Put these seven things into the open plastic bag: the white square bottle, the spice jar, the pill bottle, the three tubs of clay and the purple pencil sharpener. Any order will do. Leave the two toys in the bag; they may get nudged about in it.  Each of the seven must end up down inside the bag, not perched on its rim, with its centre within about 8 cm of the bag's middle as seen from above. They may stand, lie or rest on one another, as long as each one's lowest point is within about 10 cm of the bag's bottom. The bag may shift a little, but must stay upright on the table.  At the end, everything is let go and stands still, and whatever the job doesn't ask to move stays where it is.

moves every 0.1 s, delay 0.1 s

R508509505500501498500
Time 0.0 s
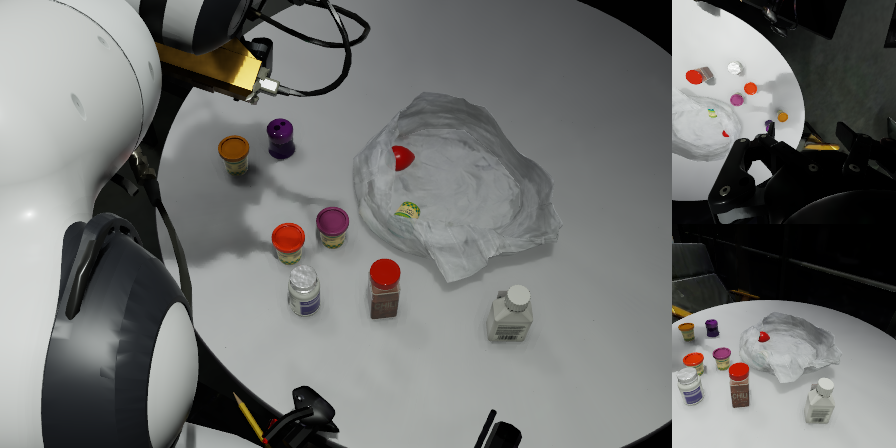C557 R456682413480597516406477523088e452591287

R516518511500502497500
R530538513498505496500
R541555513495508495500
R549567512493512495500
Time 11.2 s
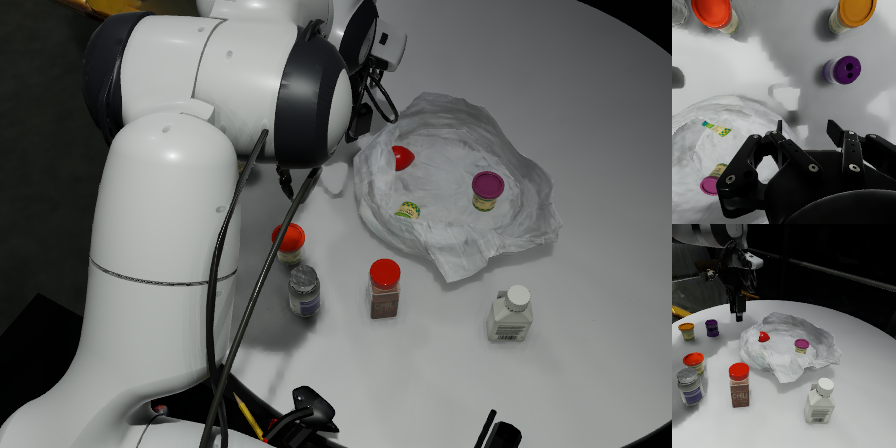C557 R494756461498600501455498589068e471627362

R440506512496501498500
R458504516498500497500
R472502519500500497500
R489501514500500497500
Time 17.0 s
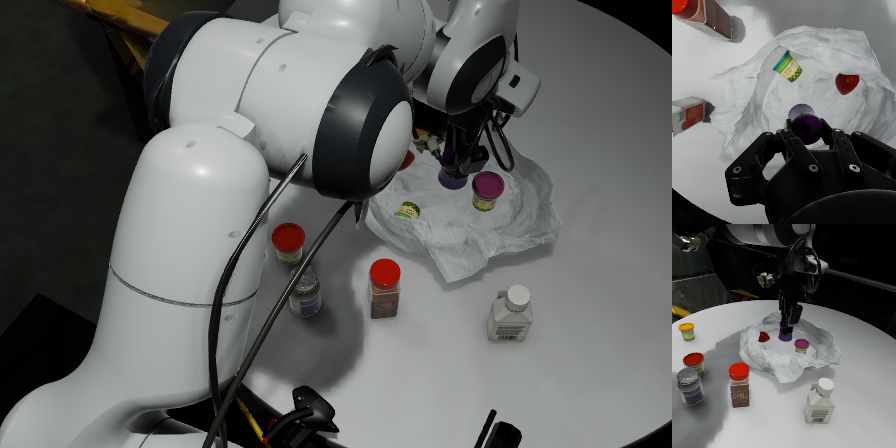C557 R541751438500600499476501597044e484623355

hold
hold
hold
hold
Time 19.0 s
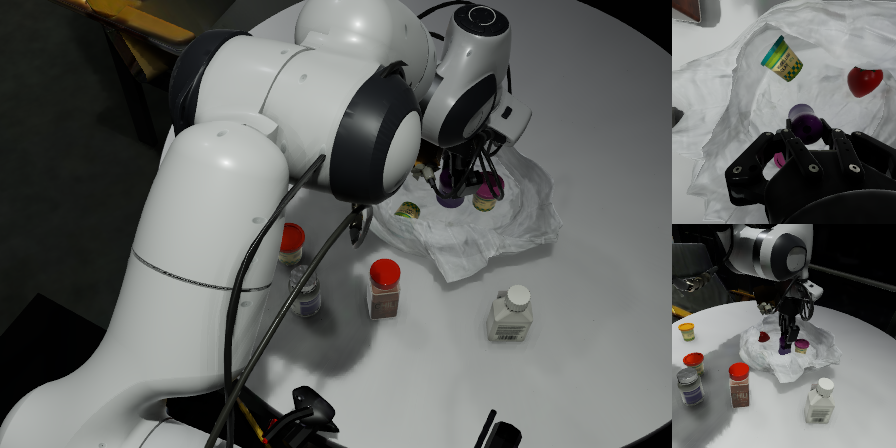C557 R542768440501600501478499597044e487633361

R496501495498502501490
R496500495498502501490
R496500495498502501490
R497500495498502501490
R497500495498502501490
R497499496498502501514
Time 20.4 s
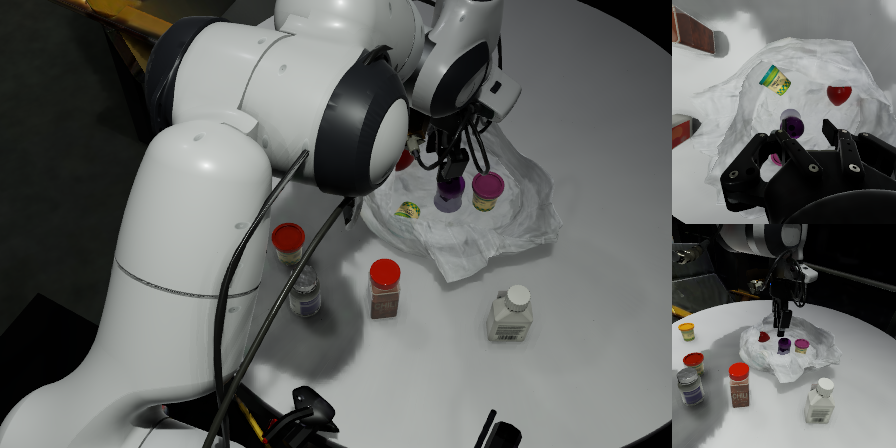C557 R532755443498600500480500598056e482626358

R413488516502497496500
R413498512501497497505
R417502510501497497505
R419503510501497497513
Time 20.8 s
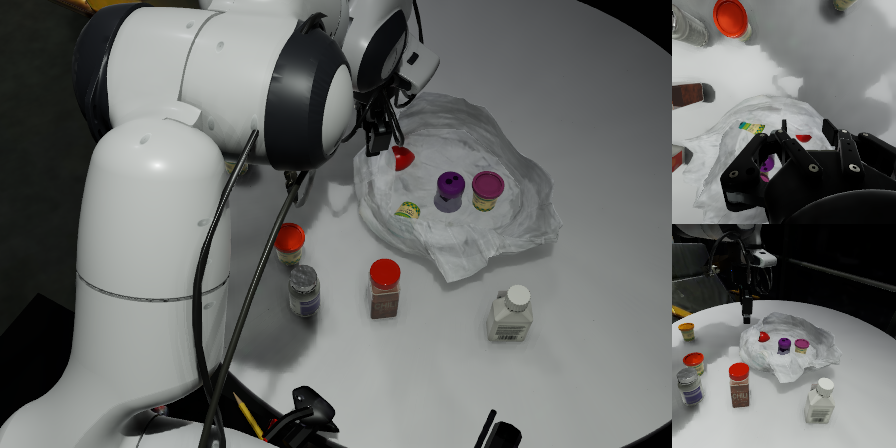C557 R504752450498600501478499597058e471620357

R420502511502497497509
R420503510500497497513
R419505508499498498505
R428507508499498498505
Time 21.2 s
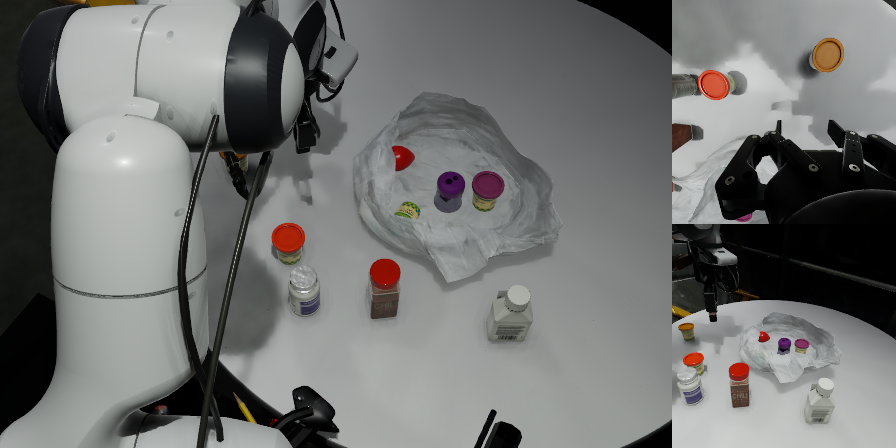C557 R477753454498600500475500597072e461620359

R436511509499498497500
R456514509500499497500
R470516510500499497500
R487512509
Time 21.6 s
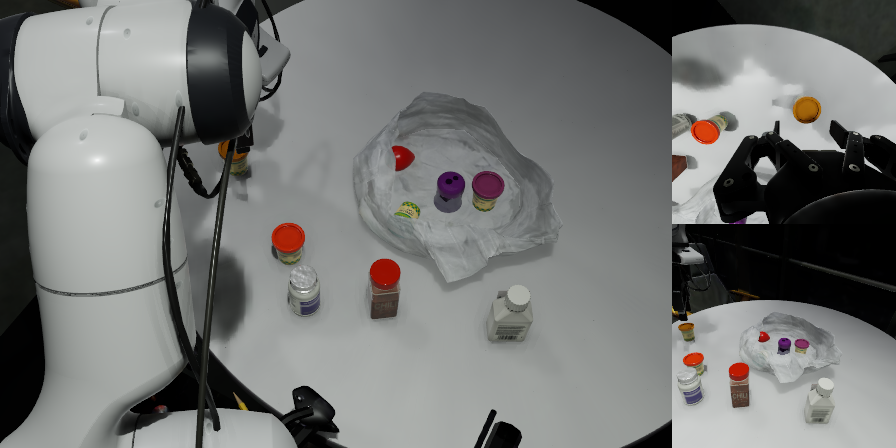C557 R455755455498600499474501597075e453621360

R498509509
R504505508
R505502507
R505502507
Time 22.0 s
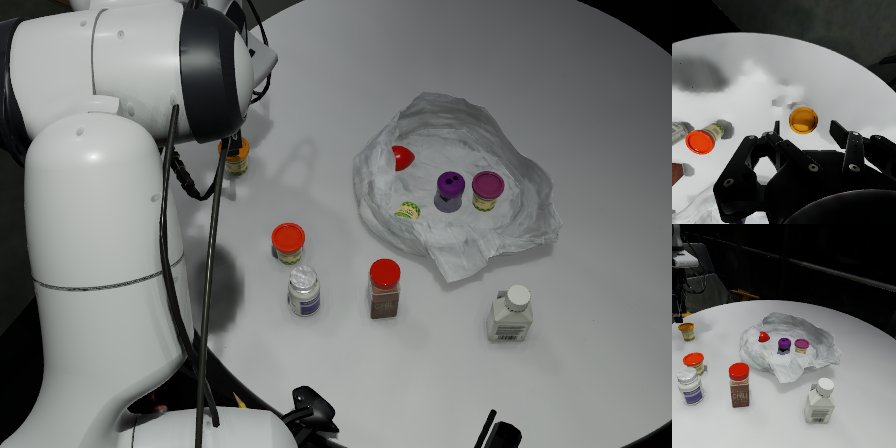C557 R452758456498600498474501597075e452623361

R505502506
R504502505
R503502503
R502502502
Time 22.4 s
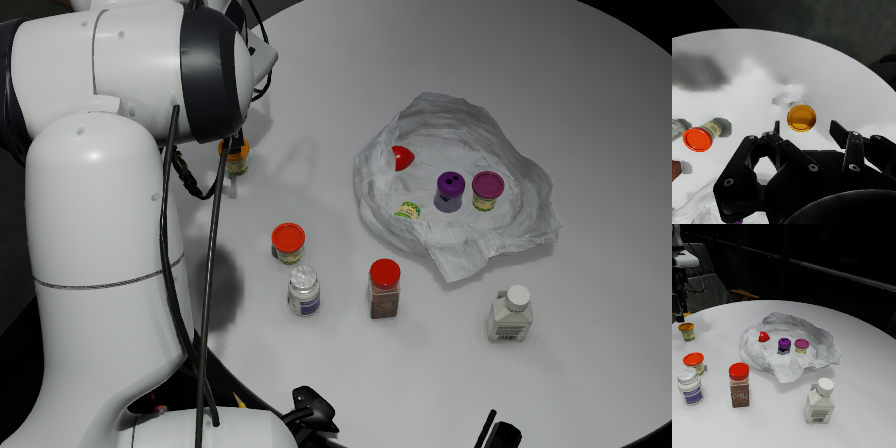C557 R453758457500600499474501596075e452624361

R501501502
hold
hold
hold
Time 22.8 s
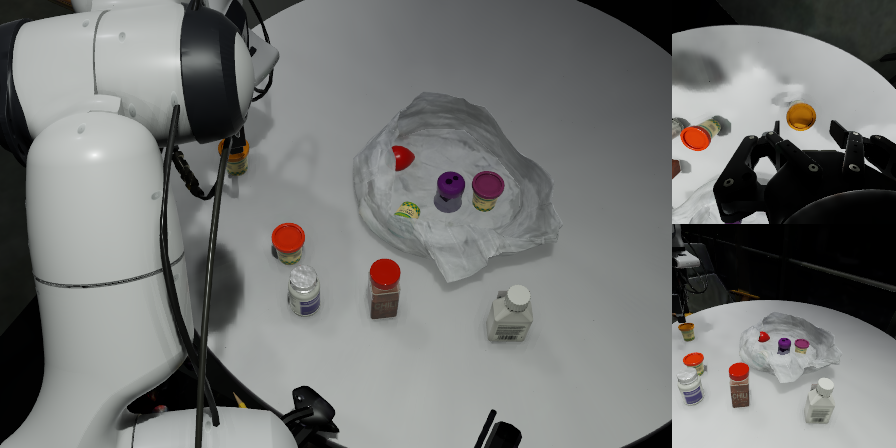C557 R453758458500600499473501596075e452624362

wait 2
R500508503502500500500
R500517506503500500500
R501525505
R500530503
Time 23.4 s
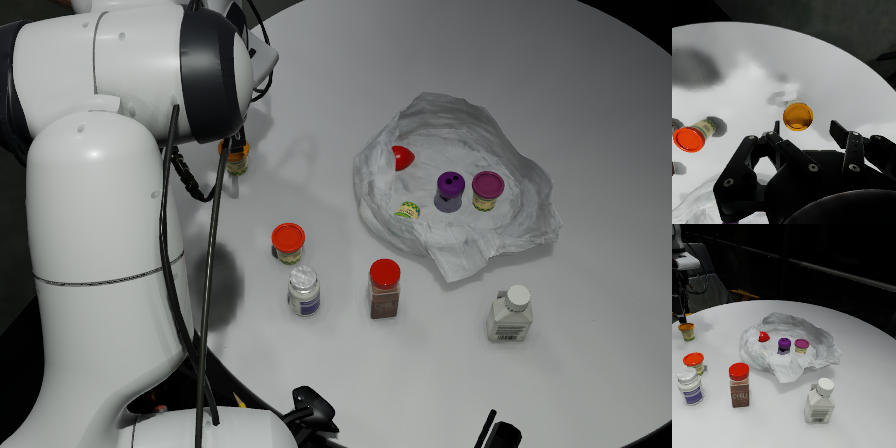C557 R453760459501600501473499596075e451625363

R500527502
R499522504
R499514499499500501500
R498508495497500501500
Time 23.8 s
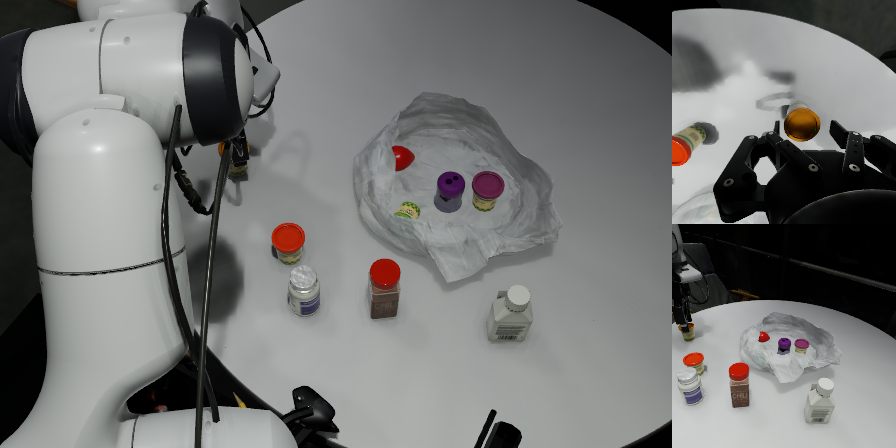C557 R454768459502600502473499596075e451630365

R498503495
R498500496
R498499497
R498499497
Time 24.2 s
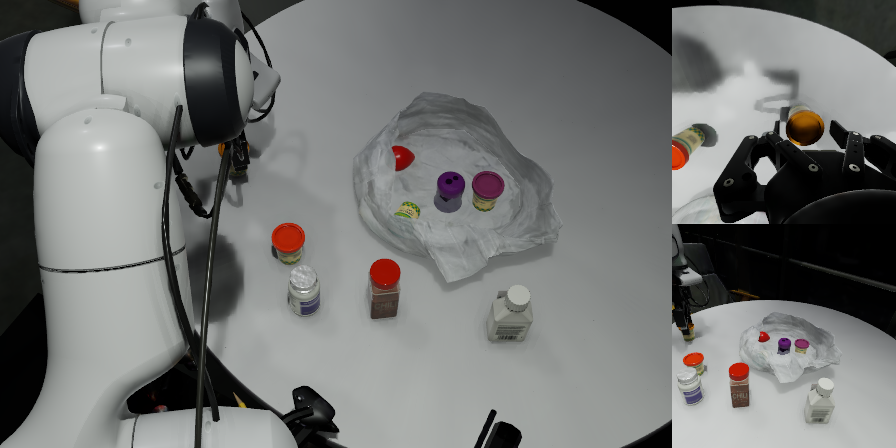C557 R454770458502600501473500596075e451631366

R498499497498501502460
R498498497498501502460
R498498497498501502460
R498498498499501502464
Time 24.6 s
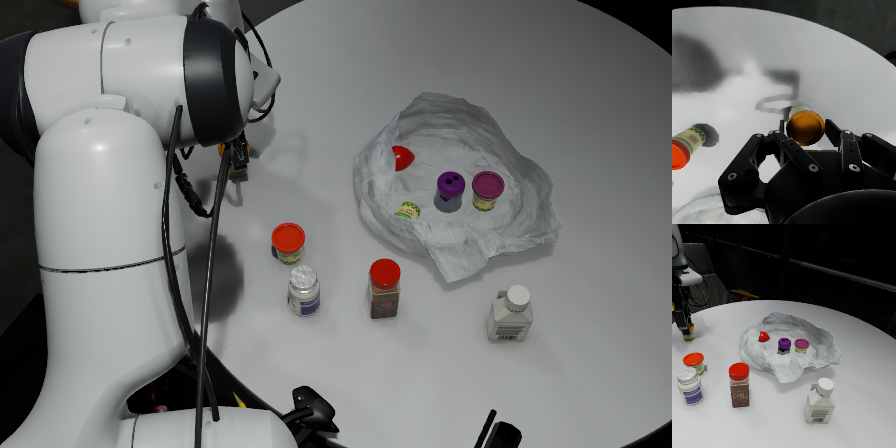C557 R454770458502600500473500596057e451631366

R503489494498501502474
R508479489497501501476
R527465486497501501476
R544452484499502501476
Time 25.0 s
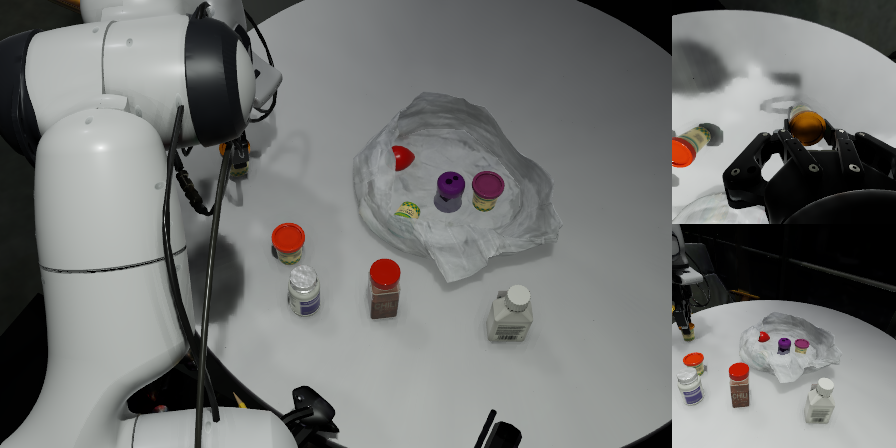C557 R455769457501600497474503597050e452630365

R561448481500502501490
R571450475500502501490
R574456471500502502490
R573462470500502502490
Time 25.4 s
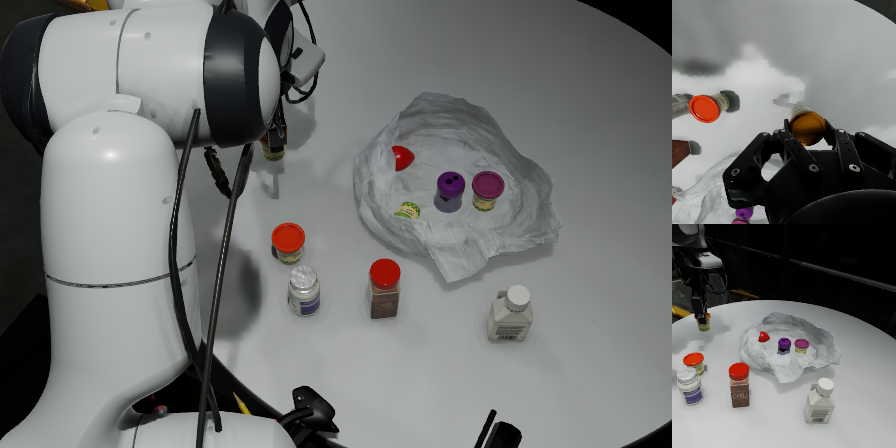C557 R474756455501600497479503598050e458623361

R571466470500503502490
R569469472500503502490
R569470473500502502490
R569471475500502502490
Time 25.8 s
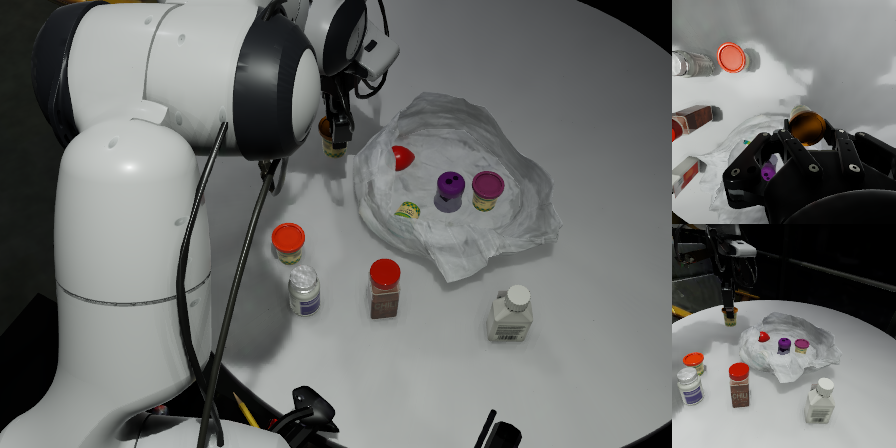C557 R498747449501600496484504599050e467618356

R568478477501502502490
R568485480
R553502493504500500490
R539516505506500498490
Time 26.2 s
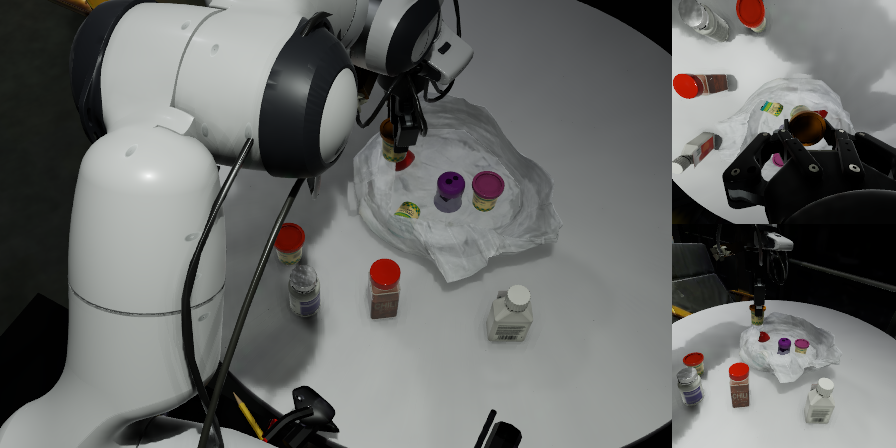C557 R520741442500600497488503599050e473616353

R518527508504499499490
R504535506502498499490
R499527505
R500516505
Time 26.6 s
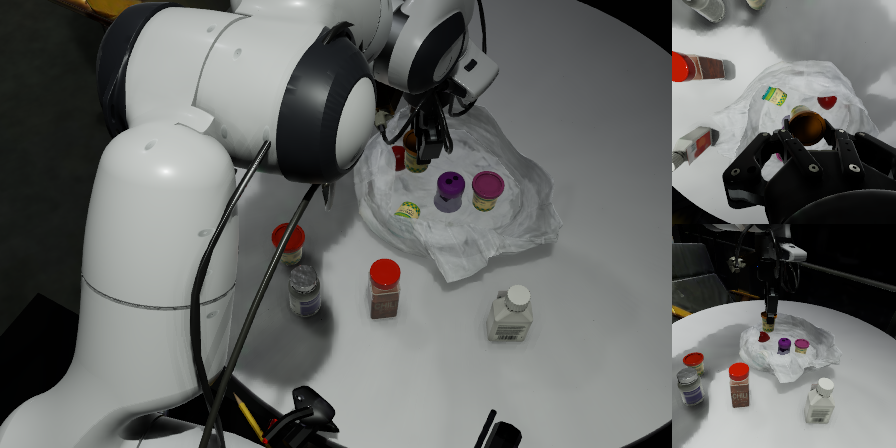C557 R527748441500600498490502599050e477619354

R502506507502498500490
R502500507503498500490
R502498507503498500490
R502499505502498500490
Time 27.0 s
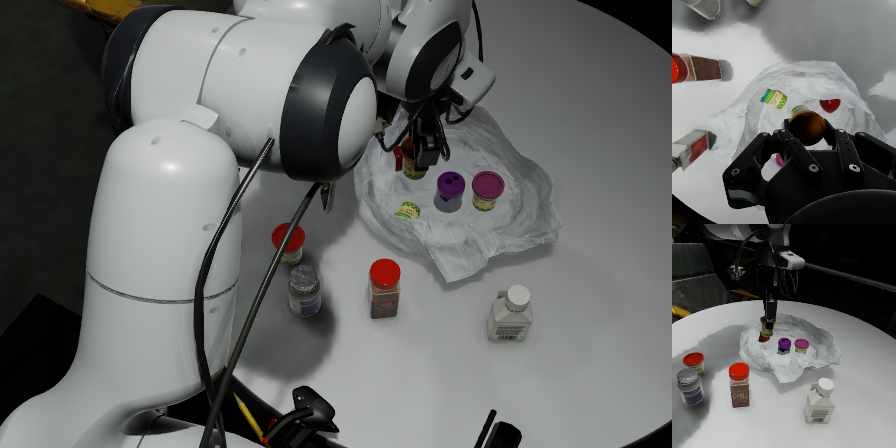C557 R526750442500600498489502599050e477621356

R502500504
R502501502
R501502501
R501502500
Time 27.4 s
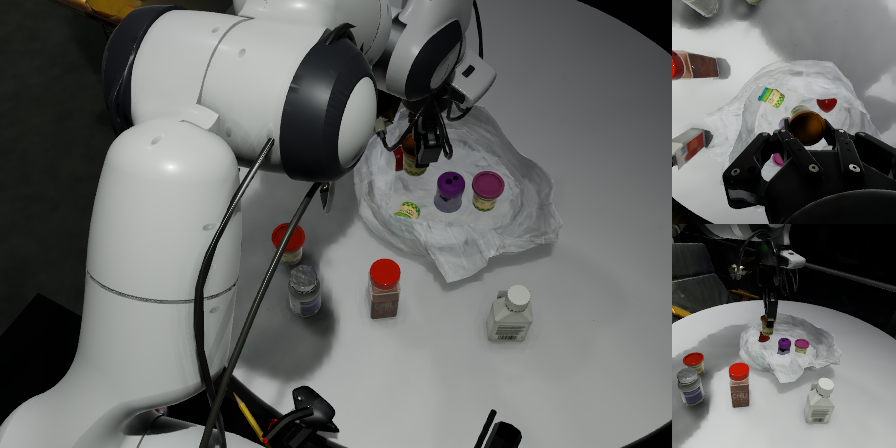C557 R527750443500600499488501599050e477621356

hold
hold
hold
hold
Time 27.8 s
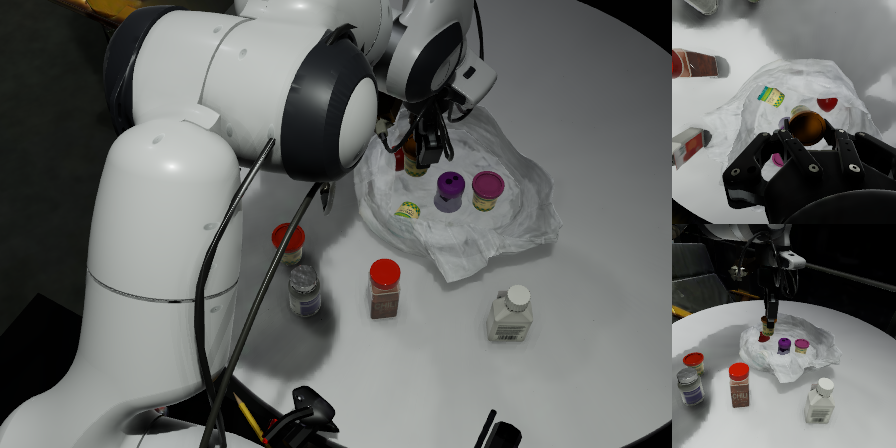C557 R527751443500600499488501599050e477621356

hold
R502509504502500499490
R504519508503500498490
R504532507
R504541505
R503540504
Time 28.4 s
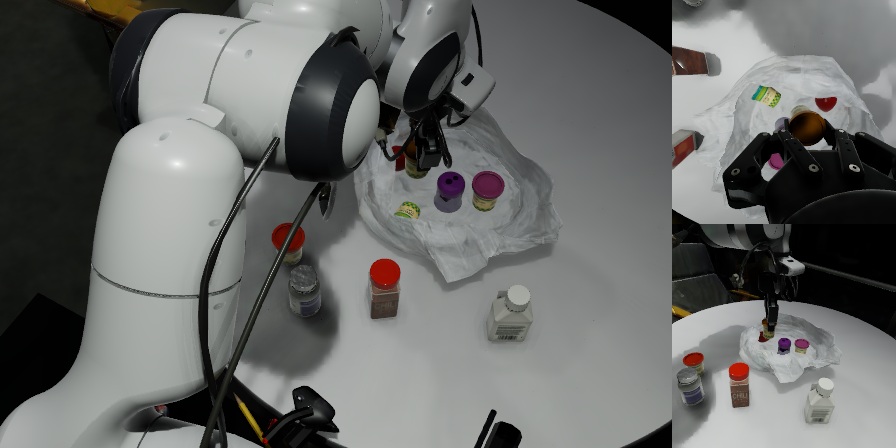C557 R528755444501600502488499599050e478624358

R504534505
R503524505
R503516506
R499509500499500501490
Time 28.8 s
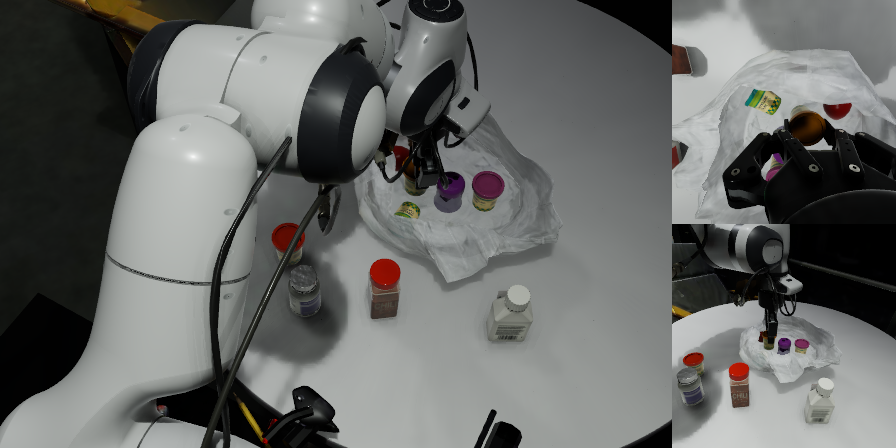C557 R528766444502600501488499599050e479630362

R496505494498500502490
R496502494
R497501495
R497500495
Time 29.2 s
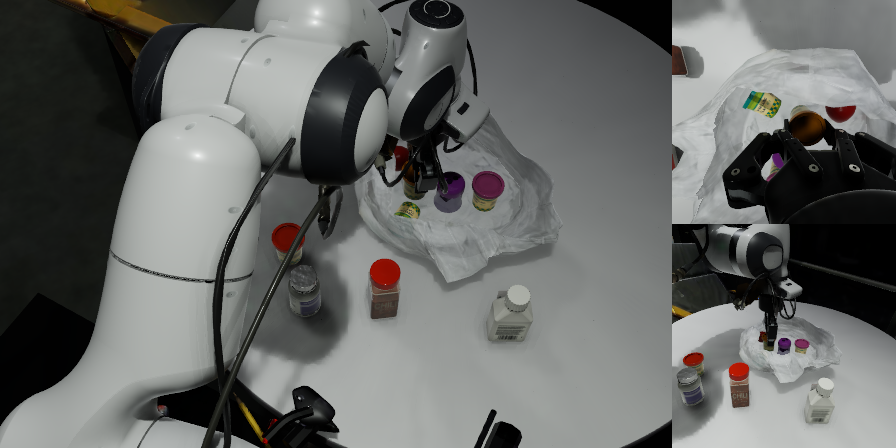C557 R528768444501600501488499599050e480631363

R497499495
R497499495
R497499495
R497499495498500501514
R498498496498500501512
R497488494498500501512
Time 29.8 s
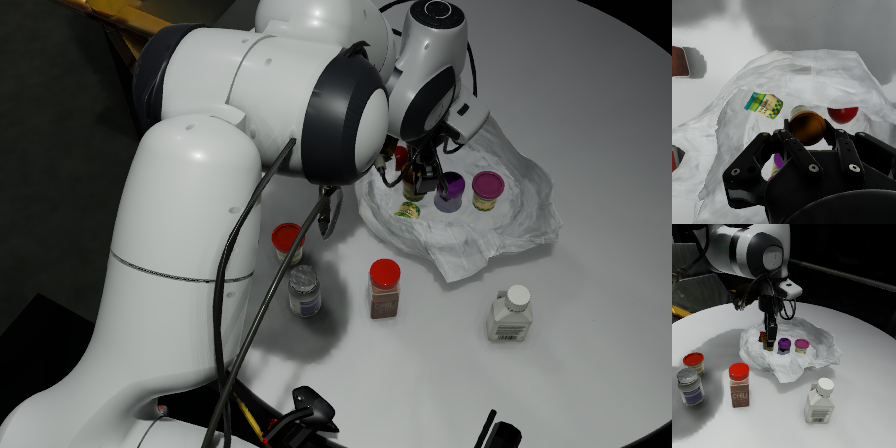C557 R528769443500600500488500599054e480631362

R496477492497500501505
R494460492497499501500
R492447491498498500500
R481449489501489498500
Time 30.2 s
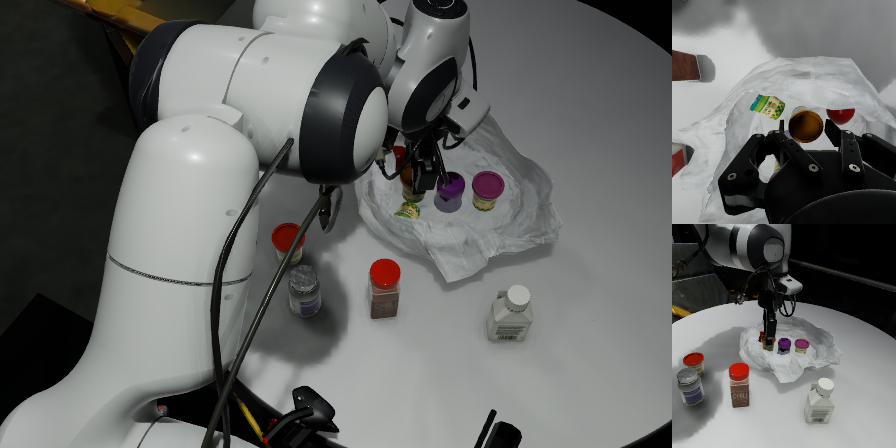C557 R526764443498600498488502599062e479628361

R470458485504481495500
R457476474503473495500
R450489467502469496500
R448499463502467496500
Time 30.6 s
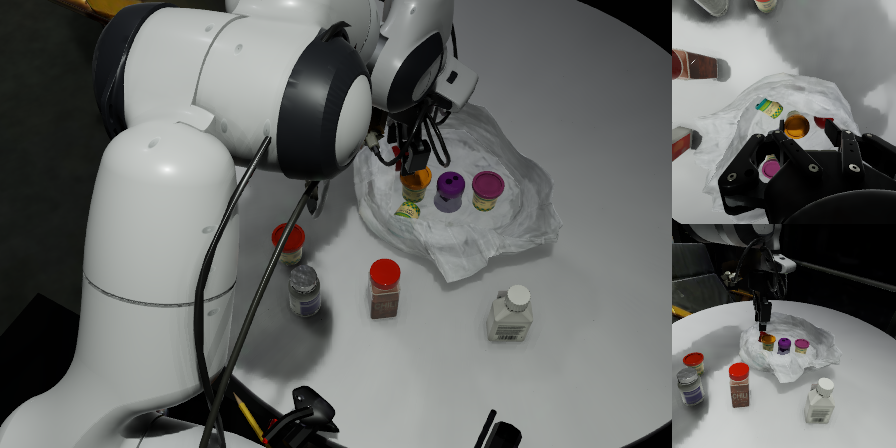C557 R518753441499600501470499595062e475619355

R451502463502466496500
R453502463502465497507
R453501464501465497507
R452500465502465497510
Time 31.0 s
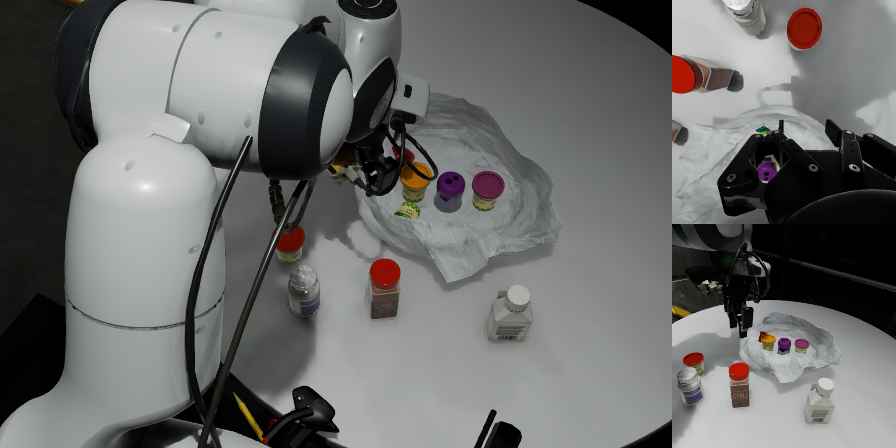C557 R502755432499600501439499579067e472612349

R450500465502465497505
R450500466502469497505
R452500467502473497500
R460500469501482498500
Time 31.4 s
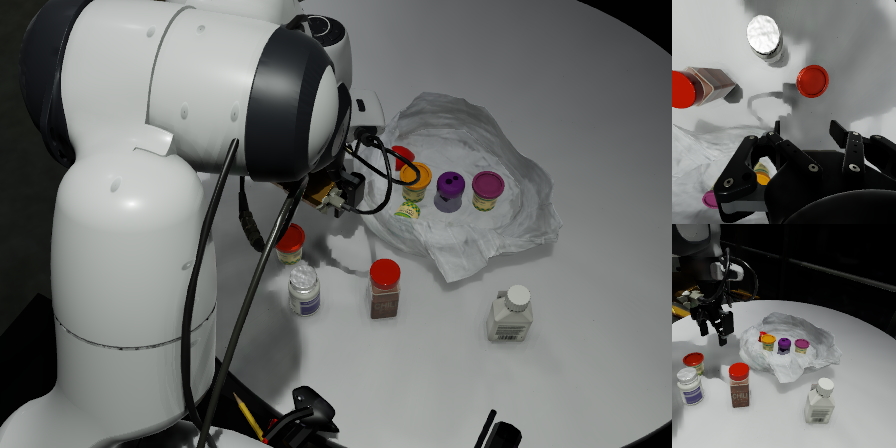C557 R487758423499600500417499555075e469608345

R468500470500490498500
R482497480500495498500
R493495489501497498500
R499494496502499498500
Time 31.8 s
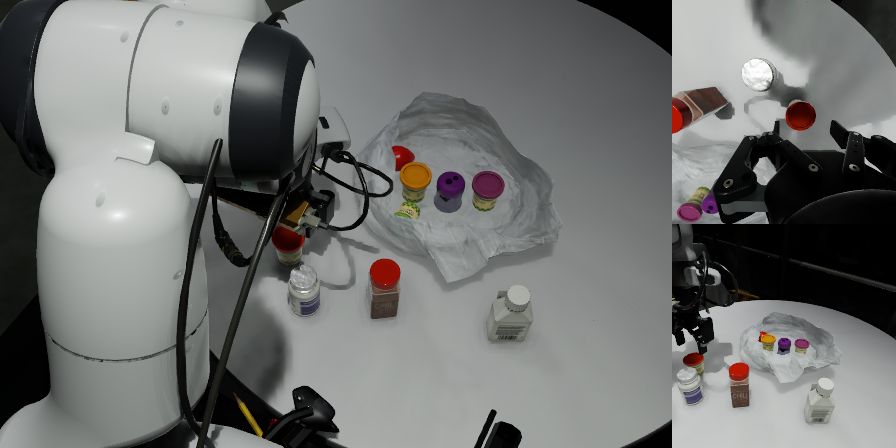C557 R477759415499600498411500545075e466606343

R502494499503499498500
R502494499503499498500
R502495499503499498500
R502495499
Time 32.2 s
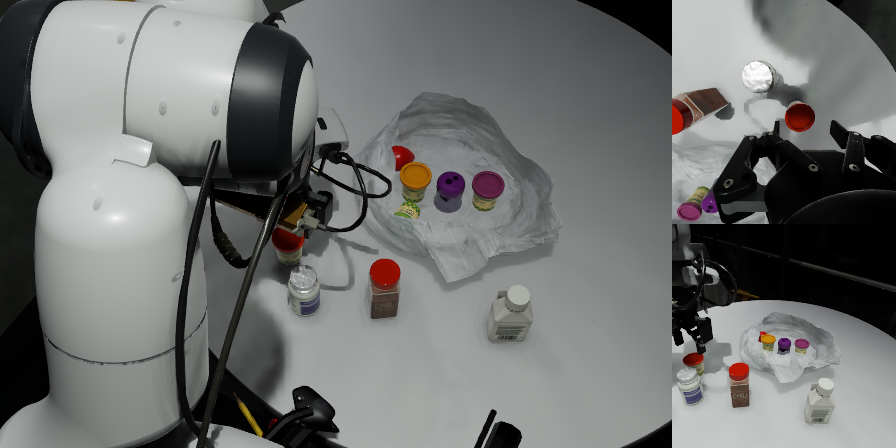C557 R477759415499600498410500545075e465605342

R502496499
R502498499
hold
hold
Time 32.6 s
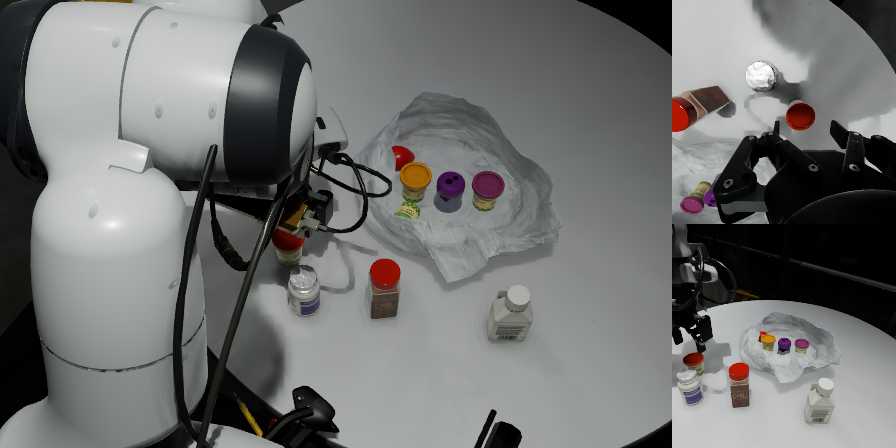C557 R477758414500600500410500544075e465604341

hold
hold
hold
hold
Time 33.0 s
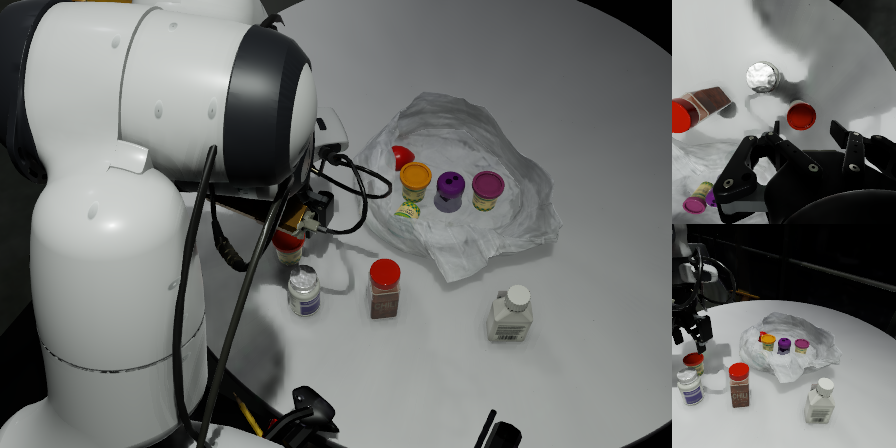C557 R478758414500600500410500544075e465604341

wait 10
R500510505501494499500
R501518508503487499500
R501526508502488499500
R501532505501491500500
R501529504500494500500
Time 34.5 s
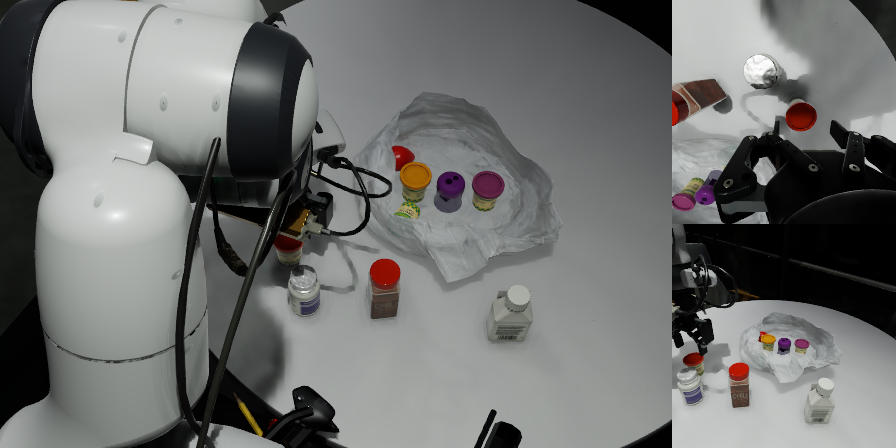C557 R477762415502600502407501538075e466606343

R502525504500496500500
R501517501499497501500
R501511497497497501500
R501505498498497501500
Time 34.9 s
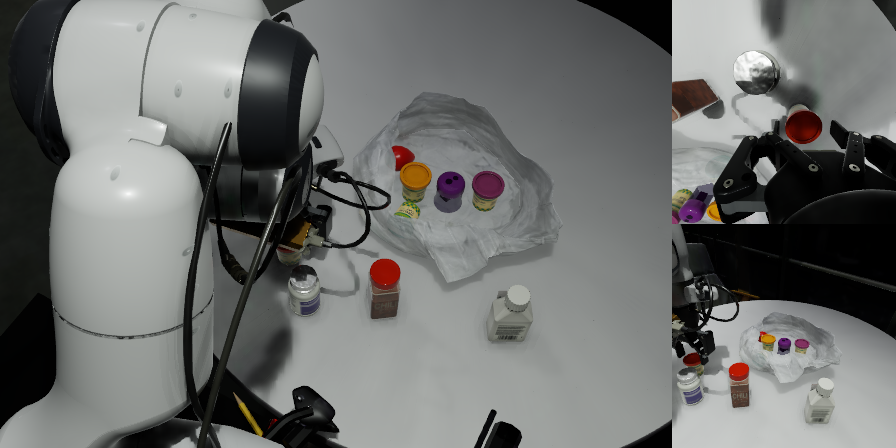C557 R477769414501600501407501536075e466611349

R502502499498497501500
R502500500499497501500
hold
R502500500499498501460
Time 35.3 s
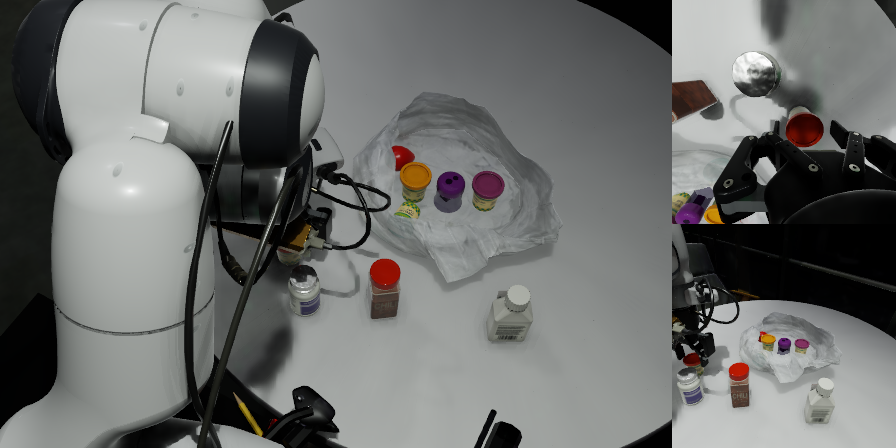C557 R477770414501600501407501536075e466611349

R502499500499498501460
R501500500499498501460
R500500499499499501464
R503490497497500501474
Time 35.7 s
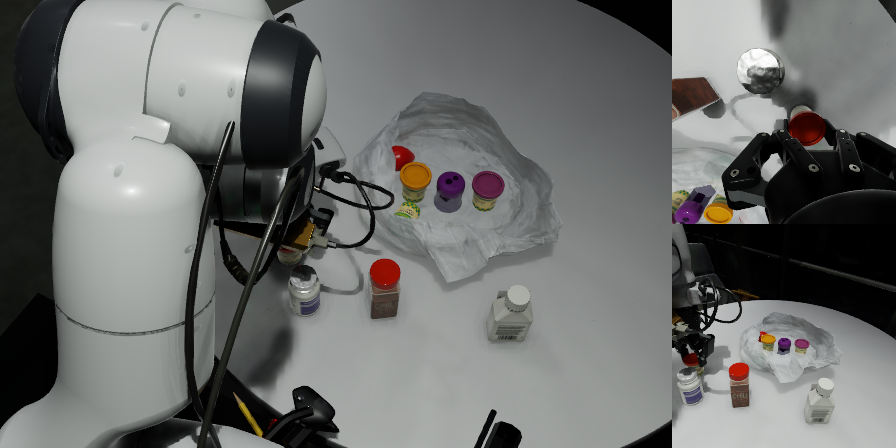C557 R478770414501600501406501534051e467611349

R508481494496500501476
R527466498497499501476
R543452504499498501476
R558445508500498501490
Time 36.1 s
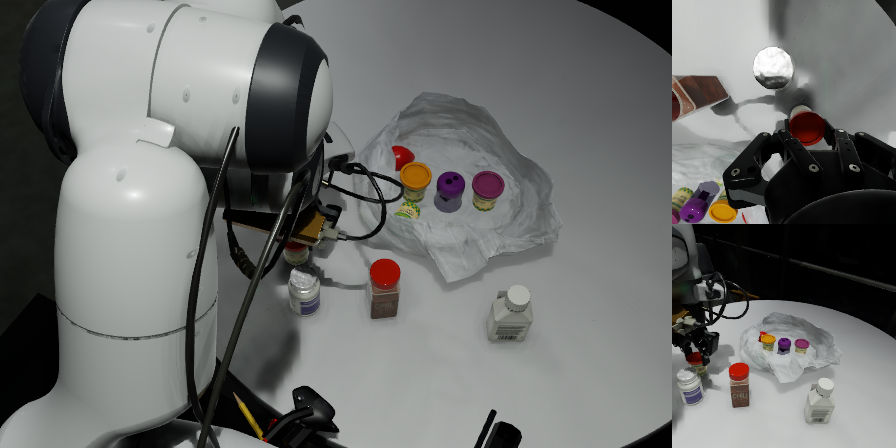C557 R482766414501600497405502532050e469610347

R565443510501498502490
R567447511501497502490
R566451512501496502490
R565455513501496501490
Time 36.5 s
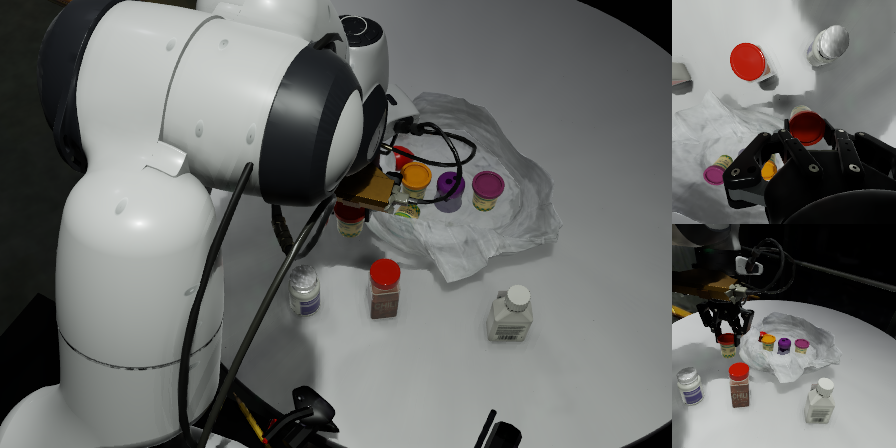C557 R504752417500600497404501529050e474606340

R565457515501496501490
R564467515501497501490
R564476516501497502490
R551498520503498500490
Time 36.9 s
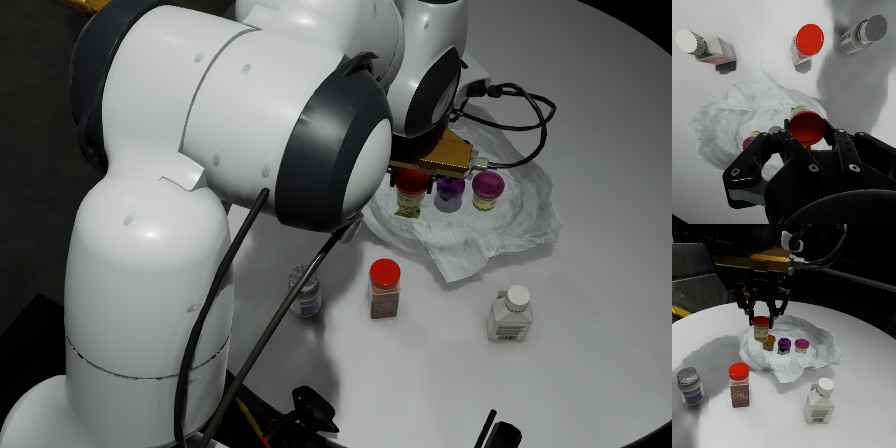C557 R525739420500600497403501525050e479606337

R539518525505499498490
R518533518503499499490
R504539511501500500490
R499528508
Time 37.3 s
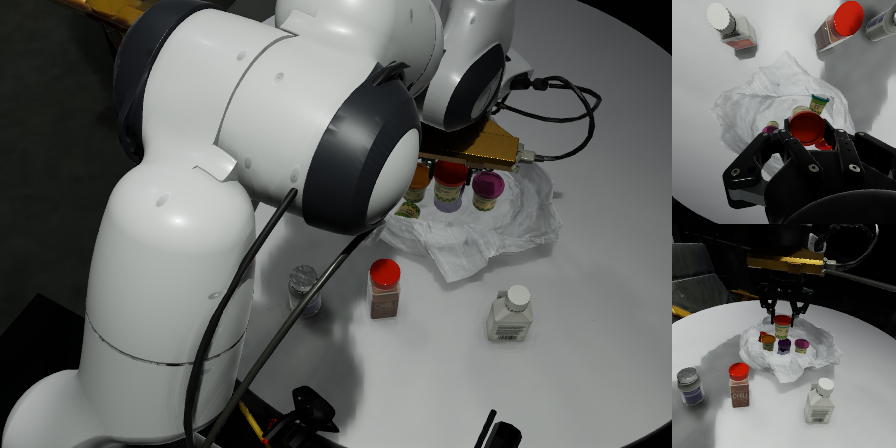C557 R537742423501600499403501523050e484609340

R499515508
R500503509
R500498510503501499490
R500497509503501499490
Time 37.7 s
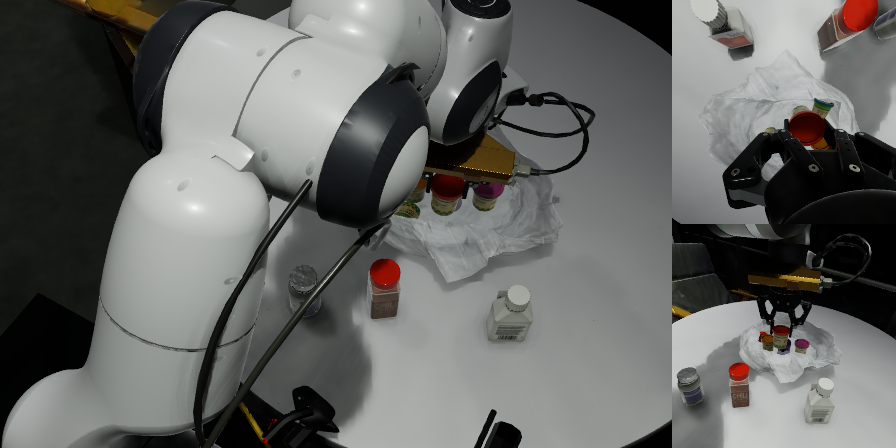C557 R537748423500600497403500523050e486613344

R499498508
R499499506
R500500503
hold
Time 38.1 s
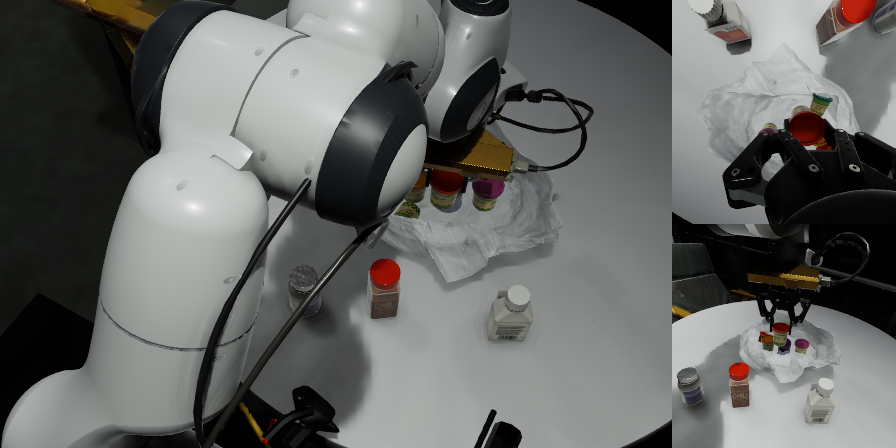C557 R536747426500600500403500523050e486613344

R501500499
R501501498
hold
hold
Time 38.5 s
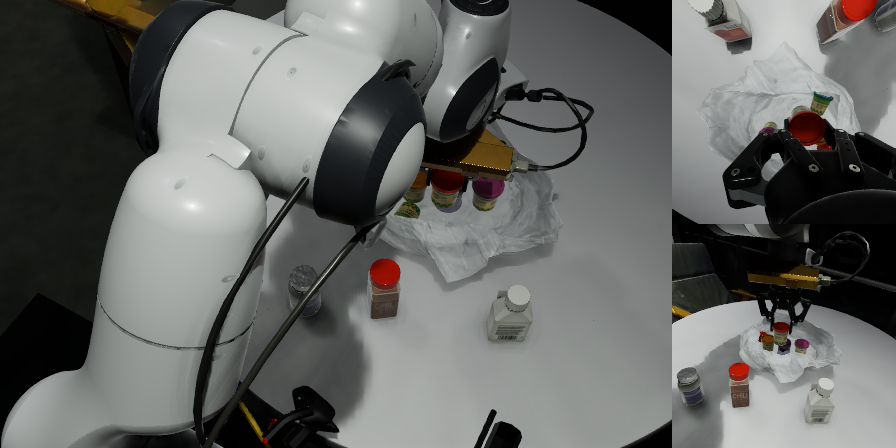C557 R537747426501600500403501524050e485613344

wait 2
R501511502501499499490
R503522506503499499490
R504537506
R503548505
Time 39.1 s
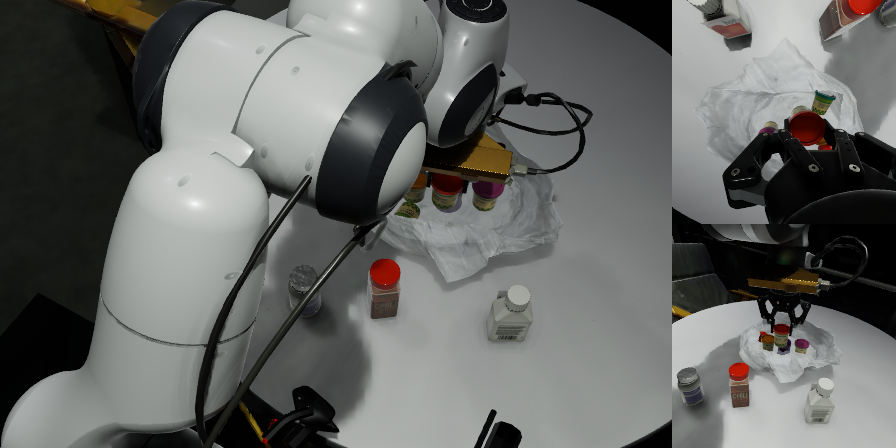C557 R537750426502600502403501523050e486614345

R503546504
R504539505
R505527507
R505518508
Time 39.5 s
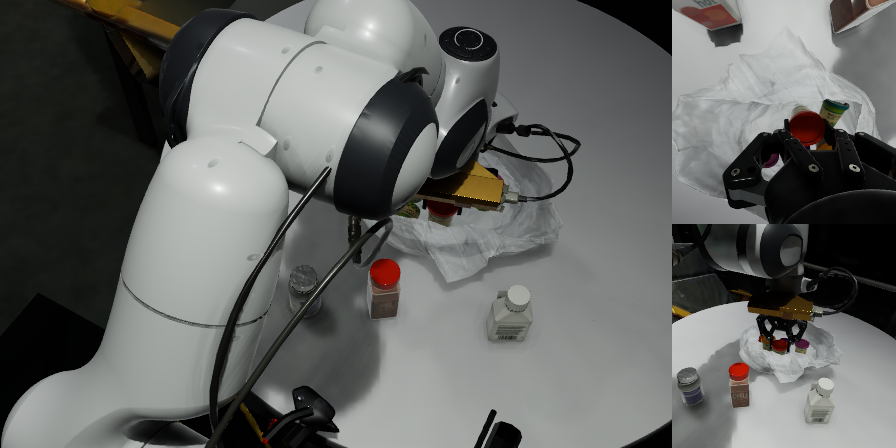C557 R537764426502600502403501523050e489620350

R502510503499500501490
R498506497498500502490
R498502497
R498500498
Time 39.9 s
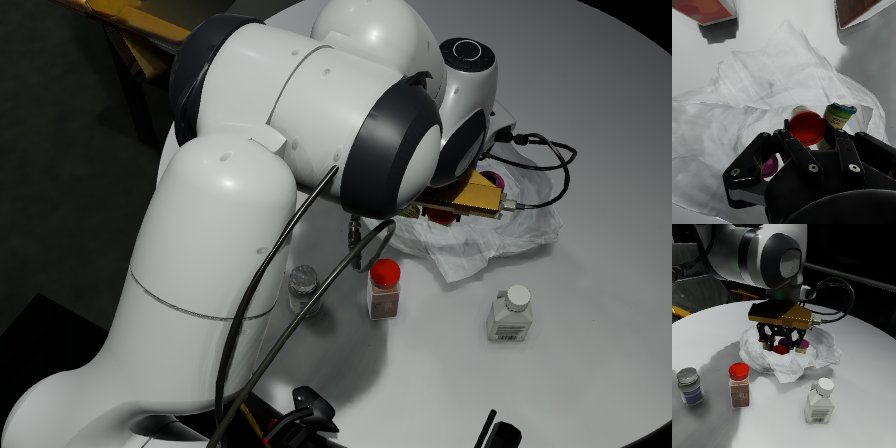C557 R537768426502600501403501523050e490623352

R499499498
R499499498
R499499498
hold
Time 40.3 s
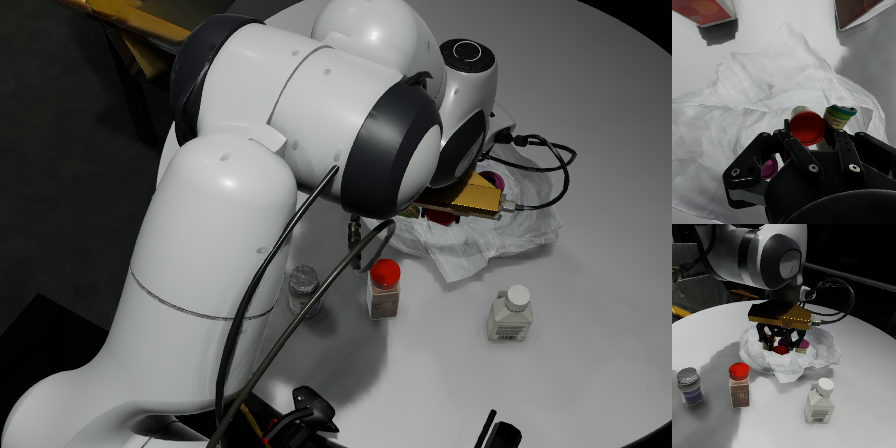C557 R536768425501600501403501523050e490623352

R500498500499500501514
R500498501500499500512
R498487499499499501512
R495477495497500502505
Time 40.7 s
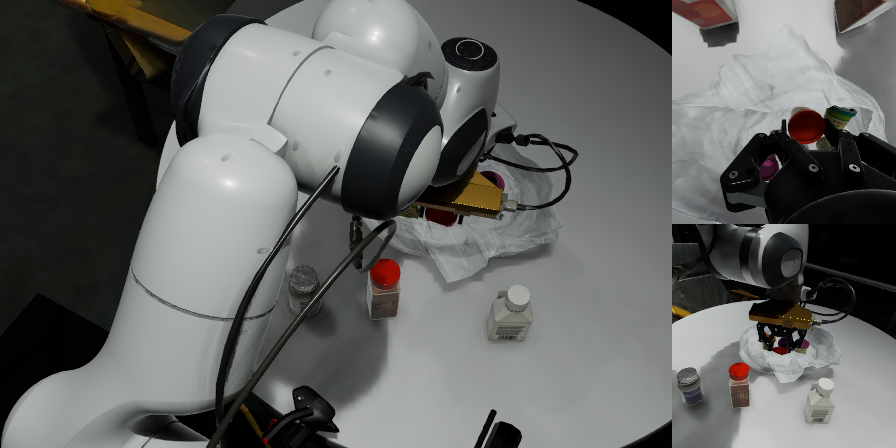C557 R537768425501600500403501523059e490623352

R492459492
R489443491
R476442488503501499500
R462448482505501497500
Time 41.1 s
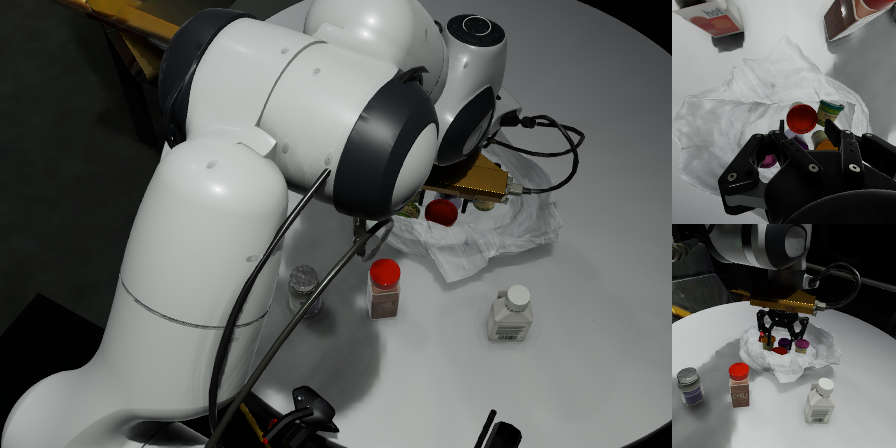C557 R536758425499600498403499523062e487618349

R441464466504503497500
R427478455503504497500
R420486447502505497500
R419489444502505498500
